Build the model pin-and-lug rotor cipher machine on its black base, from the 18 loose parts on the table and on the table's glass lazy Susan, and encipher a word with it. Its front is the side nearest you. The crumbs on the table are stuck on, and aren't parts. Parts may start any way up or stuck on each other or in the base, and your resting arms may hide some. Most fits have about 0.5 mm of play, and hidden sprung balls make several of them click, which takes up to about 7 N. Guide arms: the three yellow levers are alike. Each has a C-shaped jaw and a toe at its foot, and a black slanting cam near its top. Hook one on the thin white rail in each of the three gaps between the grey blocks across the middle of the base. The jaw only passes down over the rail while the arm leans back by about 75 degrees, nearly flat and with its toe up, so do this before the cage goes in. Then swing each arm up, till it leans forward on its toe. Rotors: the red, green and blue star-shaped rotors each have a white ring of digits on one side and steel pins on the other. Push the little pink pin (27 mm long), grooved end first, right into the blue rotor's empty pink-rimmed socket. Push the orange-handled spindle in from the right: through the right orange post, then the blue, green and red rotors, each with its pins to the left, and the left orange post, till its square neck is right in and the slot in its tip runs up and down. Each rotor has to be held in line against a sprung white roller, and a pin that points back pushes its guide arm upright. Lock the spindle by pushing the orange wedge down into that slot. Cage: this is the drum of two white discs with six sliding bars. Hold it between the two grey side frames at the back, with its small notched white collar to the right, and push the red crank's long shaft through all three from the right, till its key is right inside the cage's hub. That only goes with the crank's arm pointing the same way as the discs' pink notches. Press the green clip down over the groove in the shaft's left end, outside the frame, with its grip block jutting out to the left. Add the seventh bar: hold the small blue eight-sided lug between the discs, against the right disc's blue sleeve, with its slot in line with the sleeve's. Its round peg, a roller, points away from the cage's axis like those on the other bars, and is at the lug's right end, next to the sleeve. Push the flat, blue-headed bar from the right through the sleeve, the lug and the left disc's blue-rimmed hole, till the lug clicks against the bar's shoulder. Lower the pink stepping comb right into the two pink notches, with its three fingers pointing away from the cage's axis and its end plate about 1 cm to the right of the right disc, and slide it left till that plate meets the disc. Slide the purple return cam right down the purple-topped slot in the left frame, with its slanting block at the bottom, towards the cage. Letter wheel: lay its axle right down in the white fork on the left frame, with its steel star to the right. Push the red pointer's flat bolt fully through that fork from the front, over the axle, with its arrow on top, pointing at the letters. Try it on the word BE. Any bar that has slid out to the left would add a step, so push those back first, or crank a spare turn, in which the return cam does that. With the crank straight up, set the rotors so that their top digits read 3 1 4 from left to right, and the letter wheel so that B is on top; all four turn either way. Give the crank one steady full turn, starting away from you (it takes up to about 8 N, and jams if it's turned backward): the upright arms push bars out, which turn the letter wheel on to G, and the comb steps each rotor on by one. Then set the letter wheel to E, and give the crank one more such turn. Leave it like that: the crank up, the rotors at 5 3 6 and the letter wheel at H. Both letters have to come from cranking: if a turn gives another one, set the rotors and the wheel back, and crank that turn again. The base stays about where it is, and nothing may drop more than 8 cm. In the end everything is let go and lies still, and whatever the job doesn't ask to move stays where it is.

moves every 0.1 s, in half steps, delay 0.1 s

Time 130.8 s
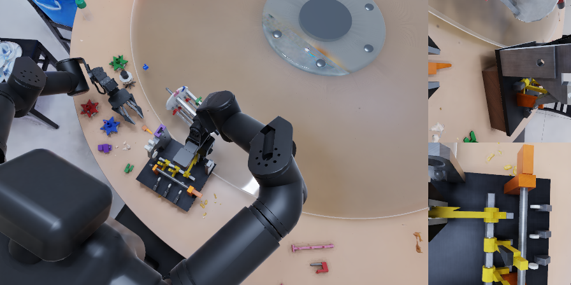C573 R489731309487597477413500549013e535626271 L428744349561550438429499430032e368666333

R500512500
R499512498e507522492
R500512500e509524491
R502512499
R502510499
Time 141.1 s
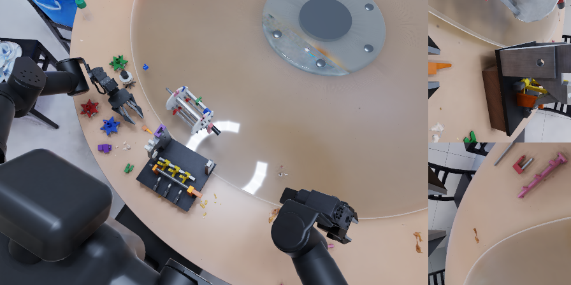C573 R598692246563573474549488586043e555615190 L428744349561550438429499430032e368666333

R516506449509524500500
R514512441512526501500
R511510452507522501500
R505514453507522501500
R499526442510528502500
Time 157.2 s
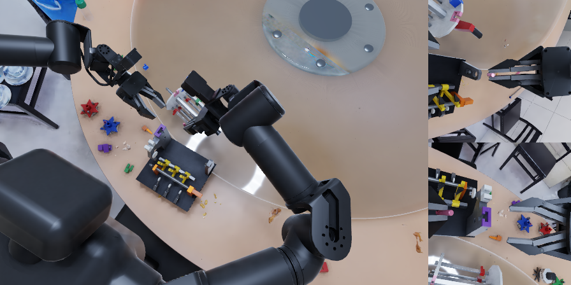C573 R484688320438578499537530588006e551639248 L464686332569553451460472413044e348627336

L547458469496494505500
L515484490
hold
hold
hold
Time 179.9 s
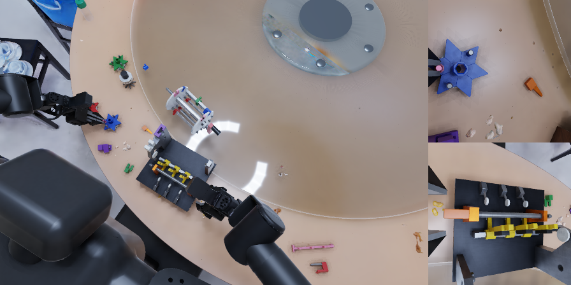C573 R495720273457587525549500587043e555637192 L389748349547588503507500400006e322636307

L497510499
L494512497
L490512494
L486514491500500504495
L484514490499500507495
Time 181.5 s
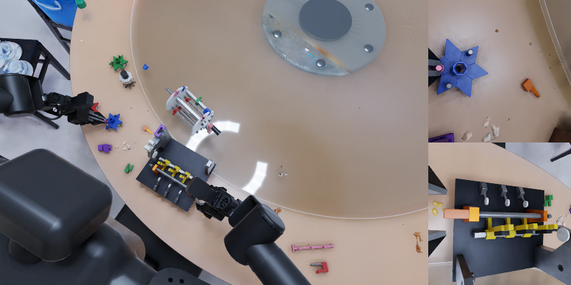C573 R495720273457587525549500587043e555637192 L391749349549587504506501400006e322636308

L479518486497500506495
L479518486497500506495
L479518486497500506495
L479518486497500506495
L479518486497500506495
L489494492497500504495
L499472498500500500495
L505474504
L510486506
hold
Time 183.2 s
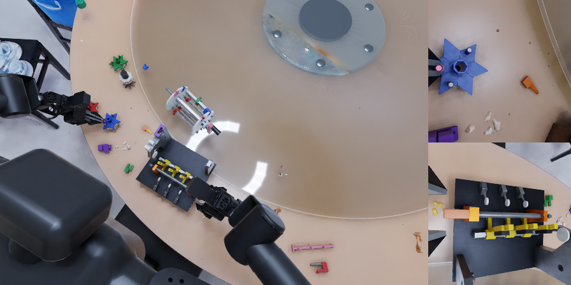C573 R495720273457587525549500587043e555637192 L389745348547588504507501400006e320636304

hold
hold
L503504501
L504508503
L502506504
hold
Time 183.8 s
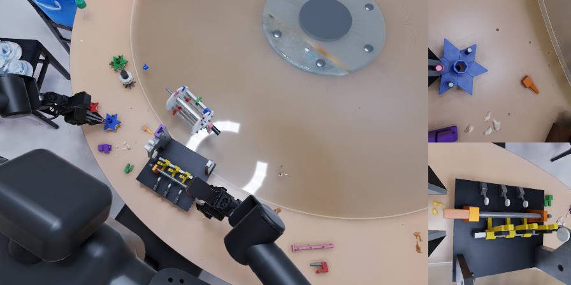C573 R495720273457587525549500587043e555637192 L389746348547588503506500400006e320636304

hold
hold
L501504502
L501508502
L500508500
L498508501
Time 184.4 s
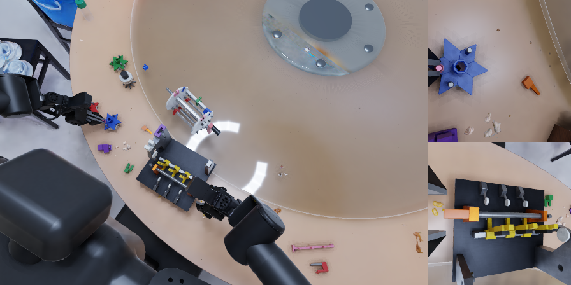C573 R495720273457587525549500587043e555637192 L390747348547588504506501400006e321636306

L500508500
L500510500
L499510498
L497510499
L496508497
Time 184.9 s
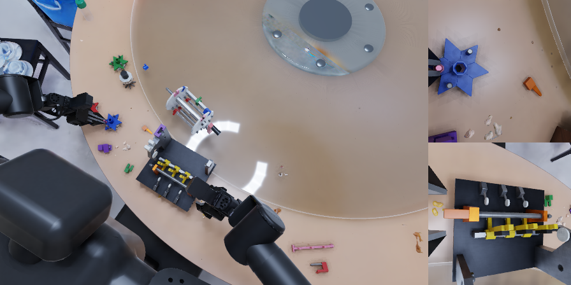C573 R495720273457587525549500587043e555637192 L390749349548588504506501400006e322636308

L494510497
L490512494
L487514493
L486514489
L483516489497498506495
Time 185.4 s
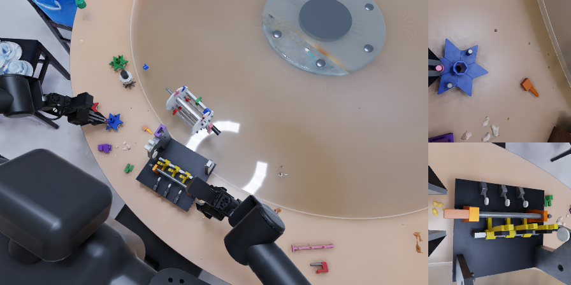C573 R495720273457587525549500587043e555637192 L391749349549587504506501400006e322636308

L482516487497498506495
L479518486497498506495
L479518486497500506495
L480518488497500506495
L480518488497500506495
L479518486497500506495
L479518486497500506495
L480518488497500506495
L479518486497498506495
L479518486497498506495
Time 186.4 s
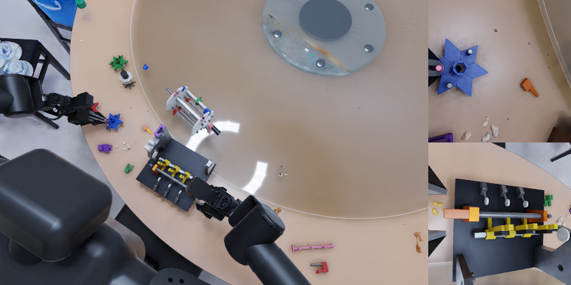C573 R495720273457587525549500587043e555637192 L391749349549587504506501400006e322636307

L479518486497500506495
L479518486497500506495
L479518486497500506495
L479518486497498506495
L479518486497498506495
L489498492499500503495
L499476498500500500495
L504478503
L511486508
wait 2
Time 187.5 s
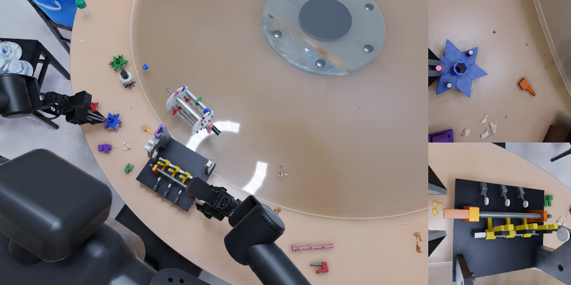C573 R495720273457587525549500587043e555637192 L391746349549587504507501400006e321636307

hold
L504500503500516500495
L508498507500534500495
L506500512500538500495
L506500511501538502495
L505502509501538502495
L507502510500538500495
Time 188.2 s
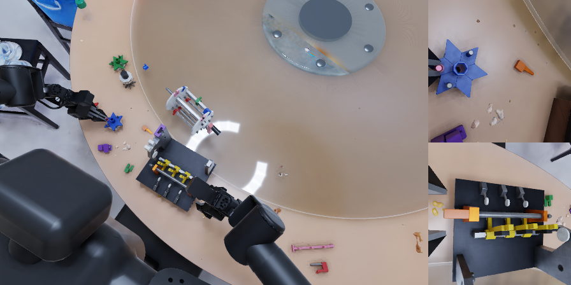C573 R495720273457587525549500587043e555637192 L394745351549587488474502403006e327635315

L507504510499538503495
L508504507499538503495
L510502506501540502495
L508504507501540502495
L511504508500538500495
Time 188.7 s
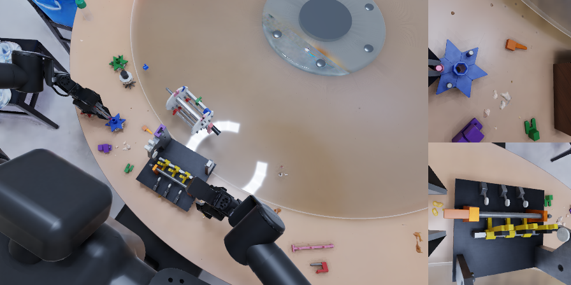C573 R495720273457587525549500587043e555637192 L397745353541587472442502419006e337635327

L511504508501538502495
L513504507501538502495
L514502506500538500495
L514504506499538503495
L514506506499538503495
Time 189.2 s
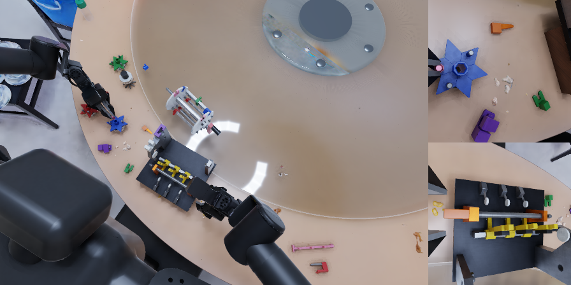C573 R495720273457587525549500587043e555637192 L401745354528587459415501447006e352637337

L518504504500540500495
L515506503501540502495
L517506502501538502495
L519504502500538500495
L519504502500538500495
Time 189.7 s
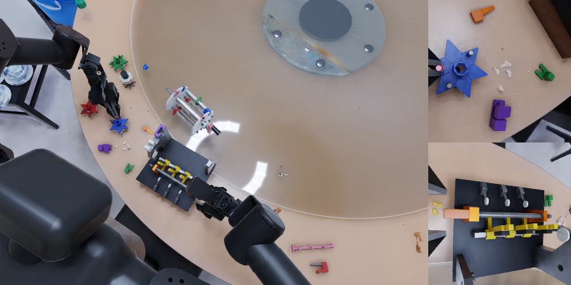C573 R495720273457587525549500587043e555637192 L406746354513587452403502476006e366641342

L521506501501538502495
L518506500501536502495
L515504499500530500495
L512504498500524500495
L508504498500512500495
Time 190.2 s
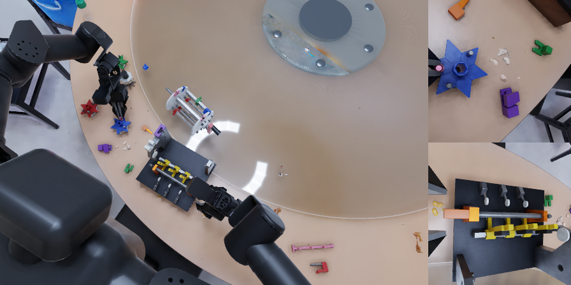C573 R495720273457587525549500587043e555637192 L410746354498587451400501507006e380646344

L508502498500512500495
L506502499500518500495
L514502497500522500495
L512504498500518500495
L506502499499508498495
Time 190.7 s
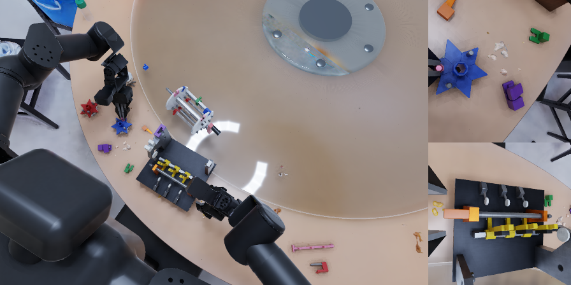C573 R495720273457587525549500587043e555637192 L412747353490587451402501521006e386648344

hold
hold
hold
hold
L500506500
L500510500
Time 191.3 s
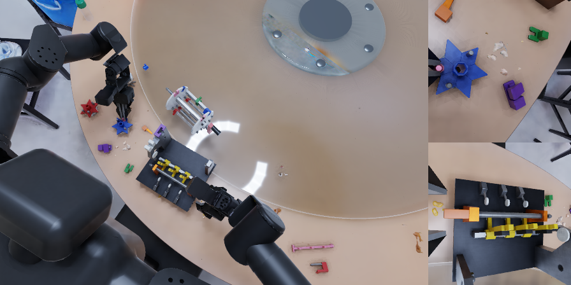C573 R495720273457587525549500587043e555637192 L412747353491587451402502521006e388650343

L501512497
L502510499
L502506499
hold
hold
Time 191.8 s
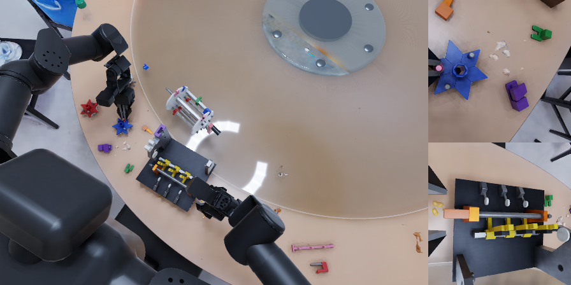C573 R495720273457587525549500587043e555637192 L412749353491587451402502521006e389652343

hold
L500502500500500500514
L500502500500500500509
L499500498501500502507
hold
hold
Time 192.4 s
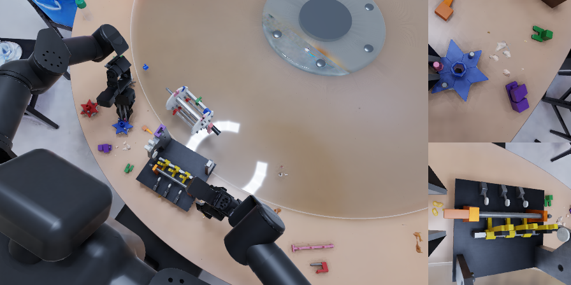C573 R495720273457587525549500587043e555637192 L412749353491587451402501521015e389652343

hold
hold
hold
hold
hold
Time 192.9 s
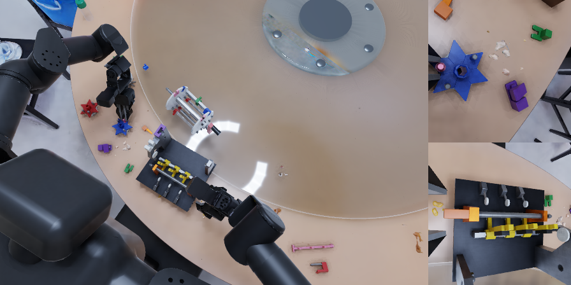C573 R495720273457587525549500587043e555637192 L412749353490587451402501521015e389651343

hold
L502490508
L502480512
L503478514
L502488508
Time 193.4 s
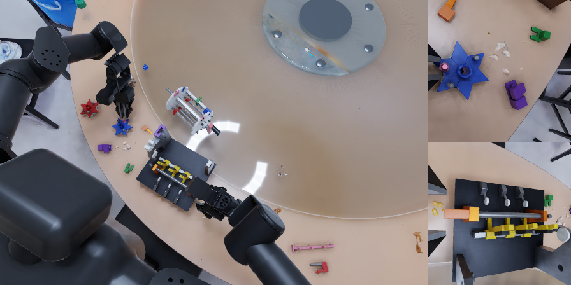C573 R495720273457587525549500587043e555637192 L413746355490587451402501521015e389651343

L501490506
L501490506
L502488508
L501490506
L503490505
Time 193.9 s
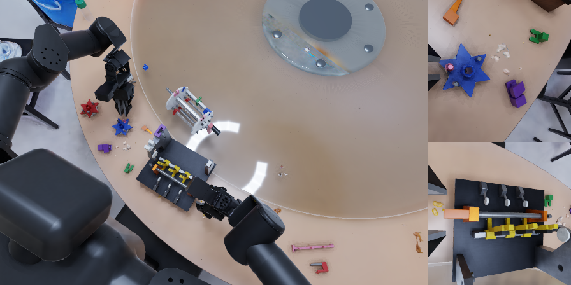C573 R495720273457587525549500587043e555637192 L413743356490587452402501521015e390649343

L503490505
L500492504
L500496504
hold
hold
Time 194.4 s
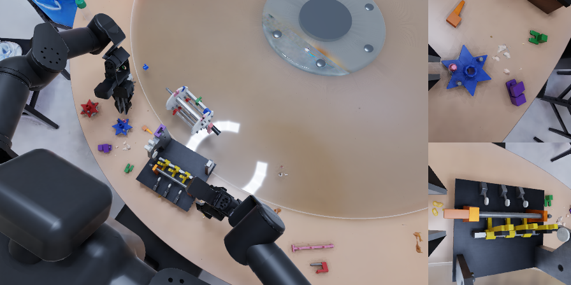C573 R495720273457587525549500587043e556637192 L413742357490587452402501521015e390649344

hold
hold
R492516506499500498486
R485528510497500499486
R480530510497500499490
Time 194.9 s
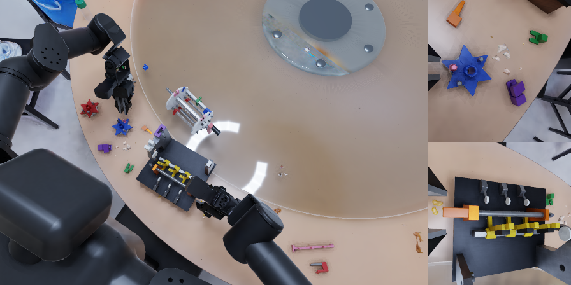C573 R494723274457587524549500587033e556639194 L413742357490587452402501521015e390649344

R488522506
R488518504
R493518504
R493516504
R495514503
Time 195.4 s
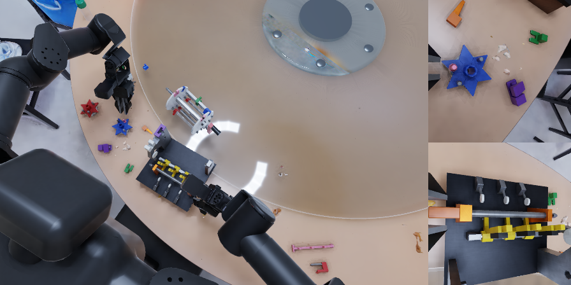C573 R491727276458587524550500587031e556644198 L413742357490587452402501521015e390649344

R494512501
R496512500
R495512503
R495510503
R496506502
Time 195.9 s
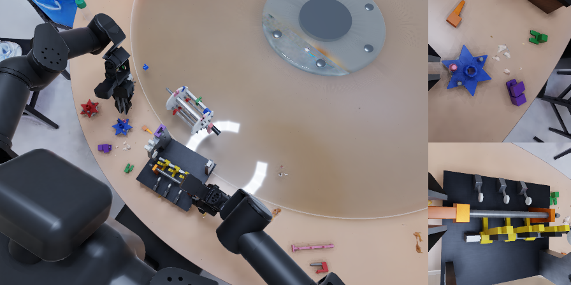C573 R490730276458587524550500587031e556645200 L413742357490587452402501521015e390649344

R500504500500500500469
R500504500500500500469
R498502501500500500480
R500502500500500500486
R499502498500500500486
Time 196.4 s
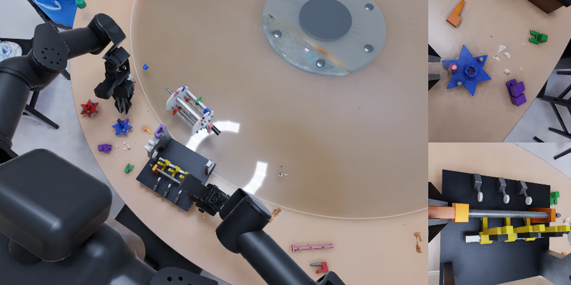C573 R490730276458587524550500587014e556646200 L413742357490587452402501521015e390649344

R499502498500500500486
R500502500
R500502500
R499502498
R499502498
R502502499
R504502498
R507502496
R509504495497500499490
R512504494
R512504494
R514504493
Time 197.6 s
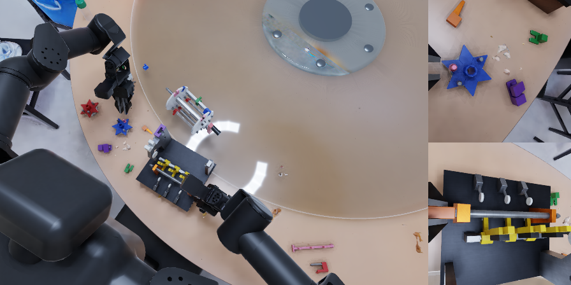C573 R491730276457587524549500587014e556645199 L413742357490587452402501521015e390649344

R514504493
R512504494
R509504495
R507504496
R507504496
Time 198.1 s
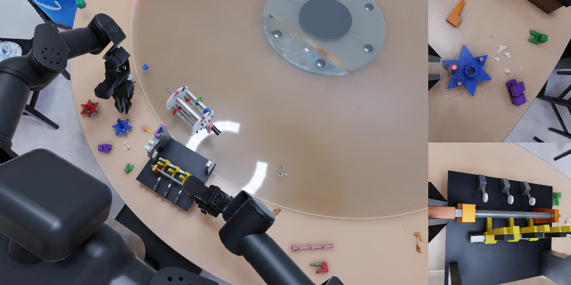C573 R492730275457587524549500587014e556644198 L413742357490587452402501521015e390649344

R507504496
R505502497
R505502497
R505502497
R504502498
R504502498
R504502498
R504502498
R504502498
R504502498
R504502498
R504502498
R509502495
R512502492
R515502490496500502490
R517502489493500504490
R517502489486502507490
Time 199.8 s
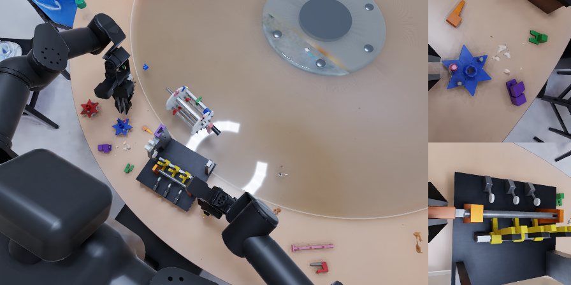C573 R496730273456587520549505587014e556643197 L413742357490587452402501521015e390649344

R513500491480502510490
R510500493479500511490
R509500495480500513490
R508500494478500514490
R510500493478500514490
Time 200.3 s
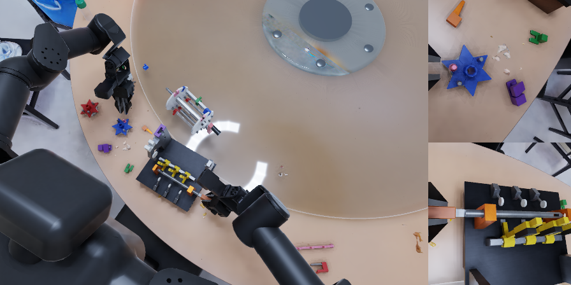C573 R498730271448585505548525584014e556643200 L413742357490587452402501521015e390649344

R511500494476500515490
R509500495476500515490
R518498491476500515490
R526498484476500515490
R534500483487500509490
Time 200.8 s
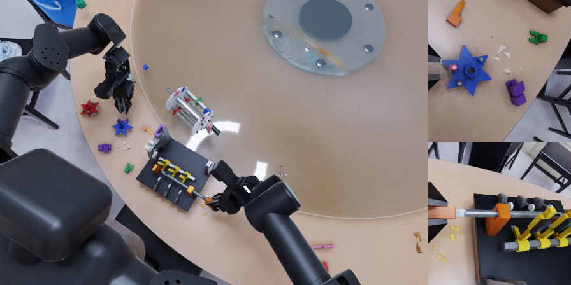C573 R504730267437576486543550575014e556644203 L413742357490587452402501521015e390649344

R535500484
R539498480
R539498480
R537498481
R531498486
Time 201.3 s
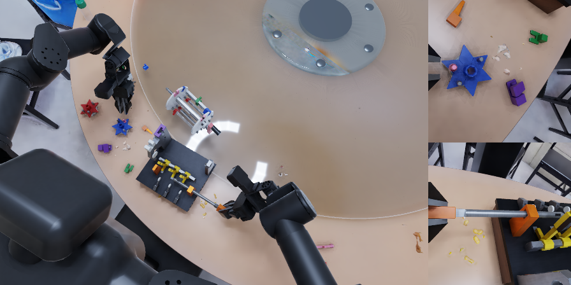C573 R514730261436576485543551574014e556642200 L413742357490587452402501521015e390649344

R520496492
R515496494
R514496497
R512498498
R509498500
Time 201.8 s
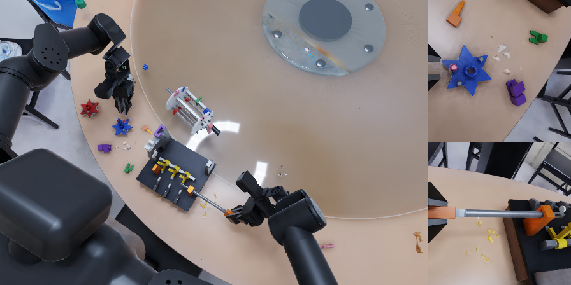C573 R519730258436575485543551574014e556640196 L413742357490587452402501521015e390649344

R507496501
R507496501
R507496501
R507496501
R505496502
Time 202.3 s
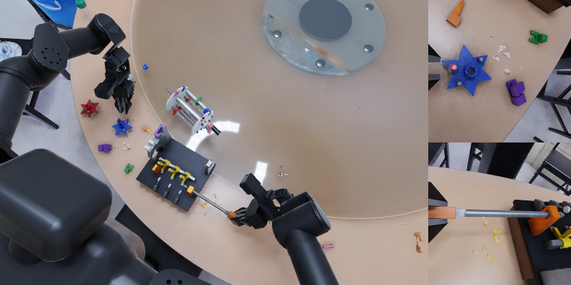C573 R521730257436576485543551574014e556639195 L413742357490587452402501521015e390649344

R500498504
R497498506
R497496506
R497496506
R497496506
R497498506
R497498506
R498498505
